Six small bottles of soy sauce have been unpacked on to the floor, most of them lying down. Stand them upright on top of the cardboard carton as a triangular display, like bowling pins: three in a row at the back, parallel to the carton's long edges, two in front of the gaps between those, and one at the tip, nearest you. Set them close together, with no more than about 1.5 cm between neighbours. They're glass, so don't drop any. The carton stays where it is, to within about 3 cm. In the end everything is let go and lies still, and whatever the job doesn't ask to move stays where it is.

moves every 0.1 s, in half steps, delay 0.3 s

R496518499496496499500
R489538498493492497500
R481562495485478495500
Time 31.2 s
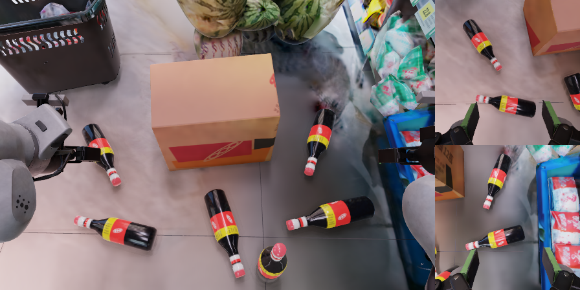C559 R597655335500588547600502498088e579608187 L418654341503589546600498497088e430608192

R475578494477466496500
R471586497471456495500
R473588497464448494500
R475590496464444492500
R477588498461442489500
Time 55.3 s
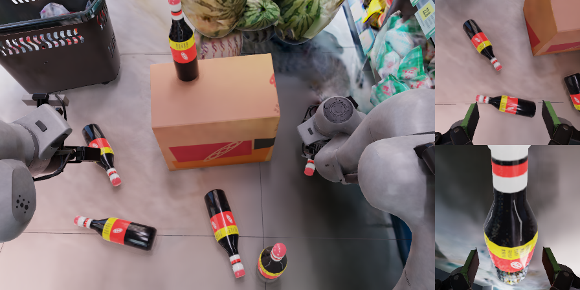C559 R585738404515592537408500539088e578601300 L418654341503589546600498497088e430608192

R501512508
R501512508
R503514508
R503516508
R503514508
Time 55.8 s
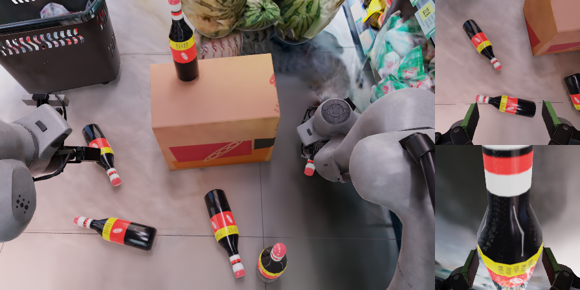C559 R586741405516592537408500539088e577604304 L418654341503589546600498497088e430608192

R501508506
R501504504
hold
hold
hold
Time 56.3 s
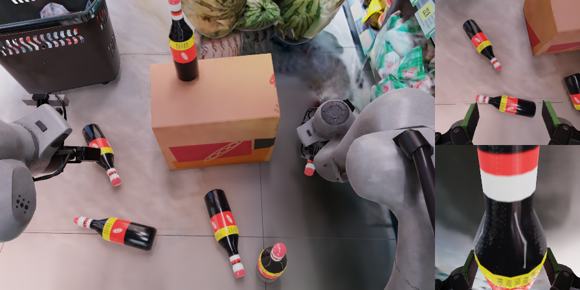C559 R586744406516592537408500539088e577606306 L418654341503589546600498497088e430608192

hold
R500498500500502500460
R500498498500502500460
R500498498500500500460
R500498498500500500460
R500500498500500500460
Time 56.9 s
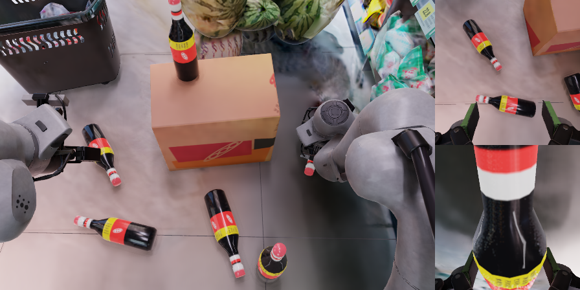C559 R586744407516591537408500540070e577606306 L418654341503589546600498497088e430608192

R500500498500500500460
R500500498500500500460
hold
hold
hold
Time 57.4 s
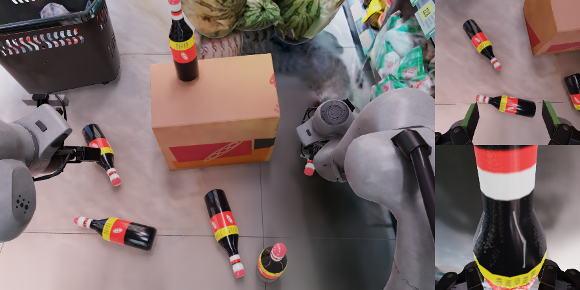C559 R586744407516591537408500540065e578604303 L418654341503589546600498497088e430608192

hold
R503480495
R504460491
R507422482
R508382474498502500490
R506334464496508501490
R503294459494512503490
R493274450487522508490
R482274442482528513490
R469290441477534518490
R458308445474536523490
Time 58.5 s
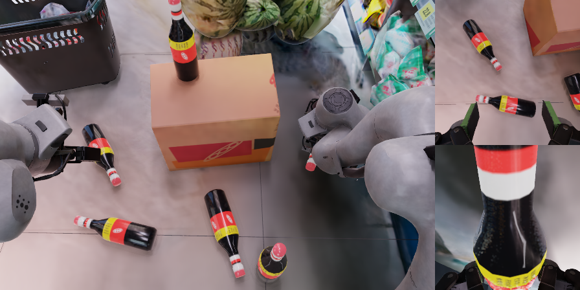C559 R586722402518594530413501549065e580595291 L418654341503589546600498497088e430608192

R450322458472538527490
R440330474471538532490
R431336488472540536490
R420338498475542539490
R408344508475544543490
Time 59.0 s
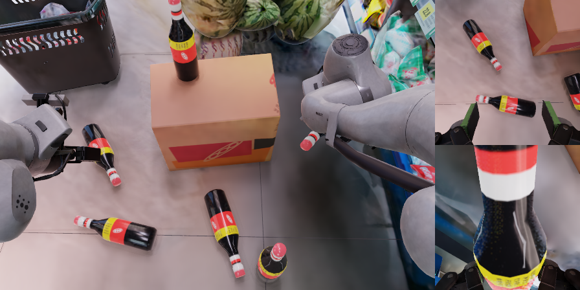C559 R581695392513599510427503568065e580586276 L418654341503589546600498497088e430608192

R401348516478544545490
R393358527478542549490
R389366538481542550490
R385376549483540554490
R382380556486540555490
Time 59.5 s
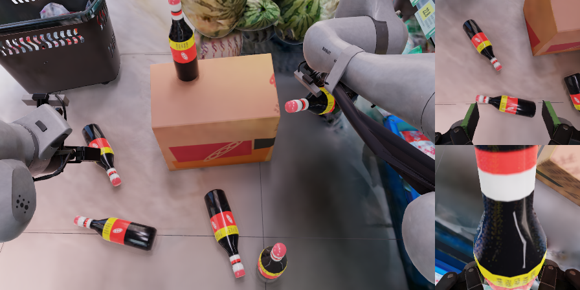C559 R569672390493600493451503587065e580587276 L418654341503589546600498497088e430608192

R381384562488540559490
R377386565491538561490
R376388567493538560490
R374392569495538562490
R371396572499536563490
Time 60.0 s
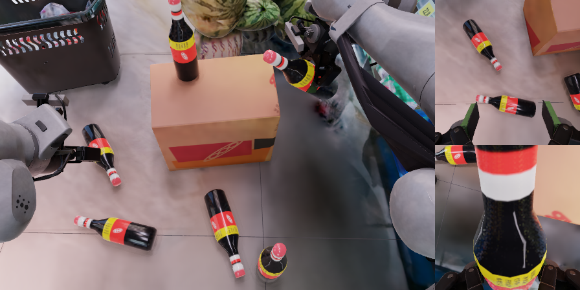C559 R552658398464593491479502598065e580590284 L418654341503589546600498497088e430608192

R368400581503536564490
R363408586508532568490
R358414591509530572490
R352428590511520571490
R351442588510514569490
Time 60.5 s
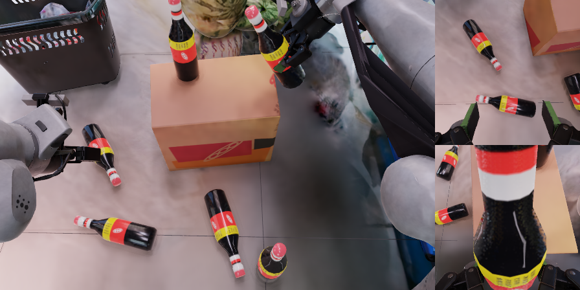C559 R529649412434575503506501600065e580594291 L418654341503589546600498497088e430608192

R361454574511506559490
R374458565513500549490
R394456554513498538490
R407450545514498532490
R423442536513498528490
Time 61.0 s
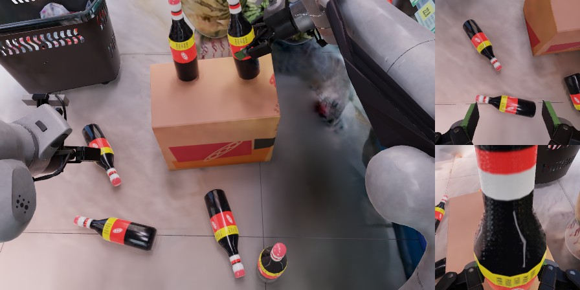C559 R506653424417555510515504599065e577600298 L418654341503589546600498497088e430608192

R436436528513500526490
R453434521512500524490
R465434519512498522490
R472434515510498521490
R474434515510498521490
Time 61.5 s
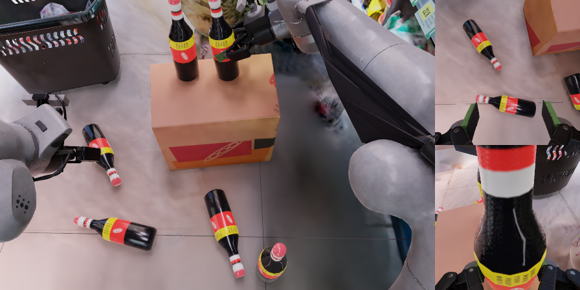C559 R497656427414551511515503599065e575604303 L418654341503589546600498497088e430608192

R476432514510498521490
R476432514510498521490
R478436514509498519490
R486446511507500515490
R497464505504500509490
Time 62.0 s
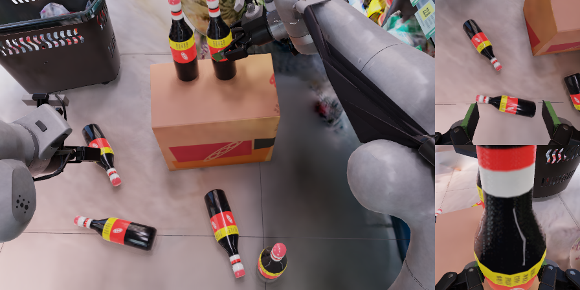C559 R496654428413548512514502599065e575604304 L418654341503589546600498497088e430608192

R504484501
R506498497
R505506495
R501506494
R497504492
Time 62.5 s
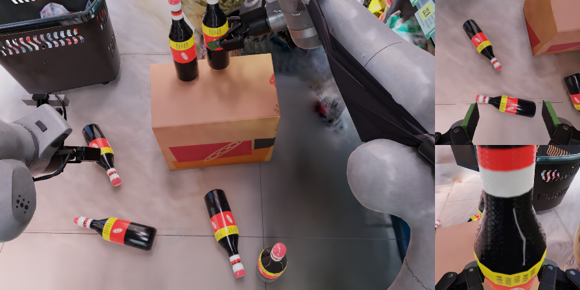C559 R494647430410542514515499599065e575605304 L418654341503589546600498497088e430608192

R497502494
R499502494
R499502496
R501502496
hold
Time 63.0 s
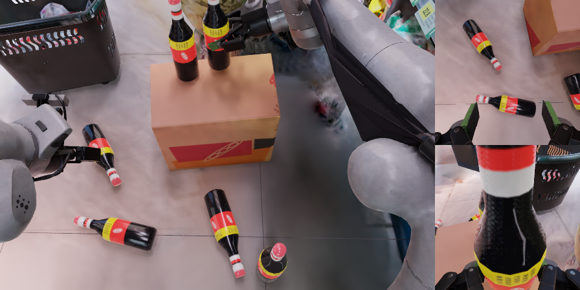C559 R494648430410542513514500599065e575605304 L418654341503589546600498497088e430608192

hold
hold
hold
hold
hold
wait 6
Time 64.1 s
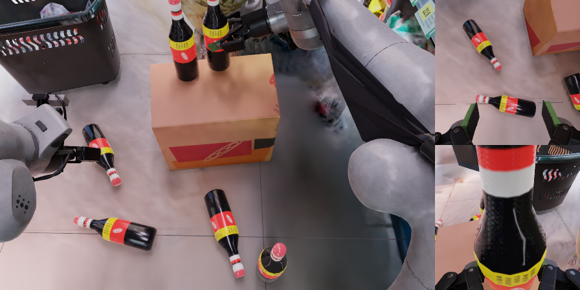C559 R494648429410542513514500599065e575605304 L418654341503589546600498497088e430608192

R503502504
R503500504
hold
hold
hold
hold
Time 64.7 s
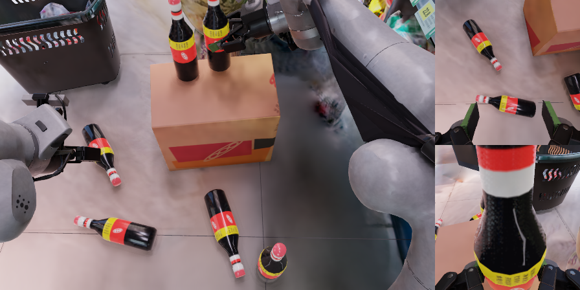C559 R494648429410542513514500599065e575604304 L418654341503589546600498497088e430608192

R488510502
R480520502
R480520502
R476524502500500502490
R474526505
R477526506
R477526508
R477524508
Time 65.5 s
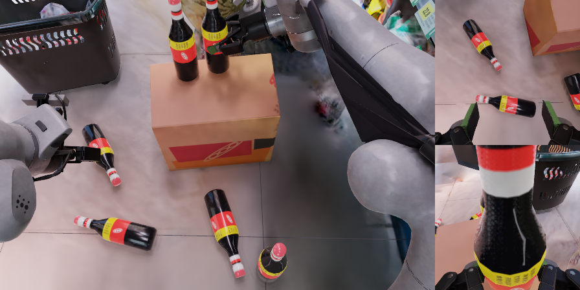C559 R493650428410542513514500599065e575604304 L418654341503589546600498497088e430608192

R479522508
R479522508
R479522508
R483518507
R485514507
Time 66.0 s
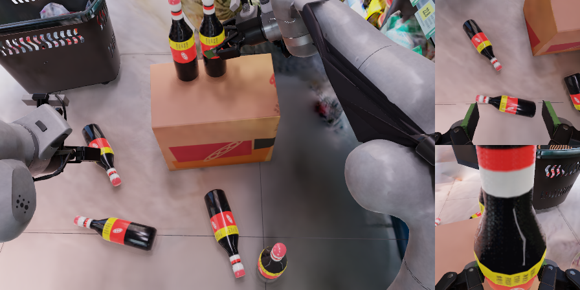C559 R491654428410542513514500599065e574605305 L418654341503589546600498497088e430608192

R487508506
R487506508
R487504508
R487504508
R491504508
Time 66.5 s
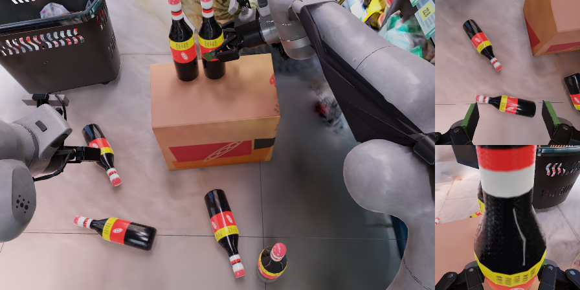C559 R490655428410542513514500599065e574606305 L418654341503589546600498497088e430608192

R495500507
R497498507
R499496506
R500498502
hold
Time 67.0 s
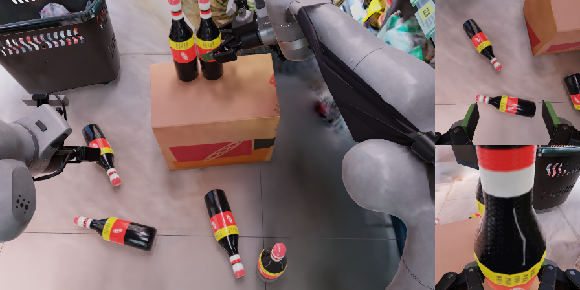C559 R488656429410542513514500599065e574606306 L418654341503589546600498497088e430608192

hold
hold
hold
R500500498498500500523
R502500498498500500523
R502500498498500500523
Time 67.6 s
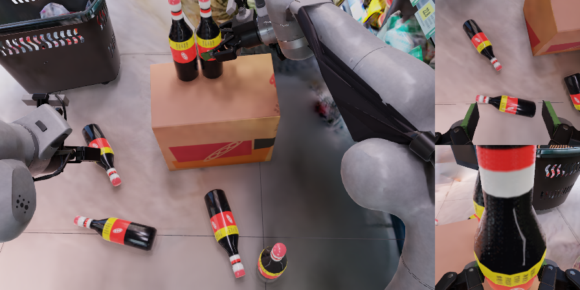C559 R488656430410541513514500599065e574607306 L418654341503589546600498497088e430608192

R501504496498500500516
R506524491
R508534488495498497500
R508532488495500497500
R509526492
